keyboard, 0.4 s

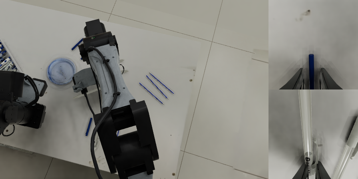R -77 799 292, 1 100 0, -36 0 93, 12. L -292 794 192, 6 97 23, 97 0 -23, 22. Camera 812, 0 95 32, 100 0 0

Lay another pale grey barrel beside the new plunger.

R> d3 r45 s5 e6 x5 L> d1 r2
